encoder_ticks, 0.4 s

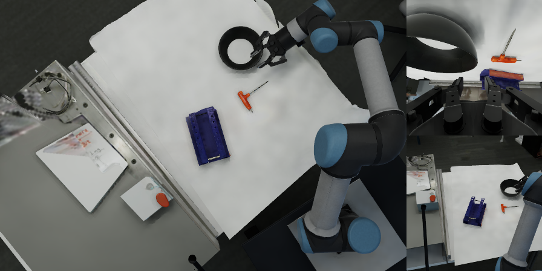R joints -210 -49 70 -77 -44 43, 702 -51 113, 3 82 -58, -100 0 -6, 38. Camera 424 363 1556, 10 -7 -99, -53 -85 0
-346,1491,2844,1173,1547,2535,38

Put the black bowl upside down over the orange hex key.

-338,1488,2883,1101,1544,2553,38
